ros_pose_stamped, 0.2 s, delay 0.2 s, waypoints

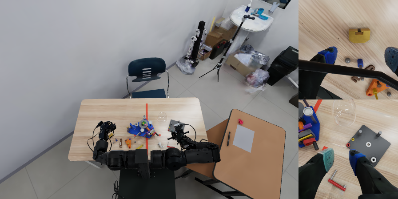R 262 -215 208, 73 25 -64, 32 -95 0, 20. L 290 321 76, 12 10 -99, 72 -69 1, 68. Camera -172 -30 1359, 53 0 -85, -1 -100 -1
right_pose: {position: {x: 0.2618, y: -0.2150, z: 0.2078}, orientation: {x: -0.893, y: -0.149, z: -0.419, w: 0.070}}
right_gripper: {position: 0.0203}
left_pose: {position: {x: 0.2903, y: 0.3209, z: 0.0759}, orientation: {x: -0.917, y: -0.392, z: -0.073, w: 0.023}}
left_gripper: {position: 0.0682}

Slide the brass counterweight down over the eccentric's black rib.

right_pose: {position: {x: 0.2631, y: -0.2148, z: 0.2083}, orientation: {x: -0.894, y: -0.151, z: -0.417, w: 0.070}}
right_gripper: {position: 0.0210}
left_pose: {position: {x: 0.2926, y: 0.3212, z: 0.0666}, orientation: {x: -0.914, y: -0.401, z: -0.065, w: 0.022}}
left_gripper: {position: 0.0695}
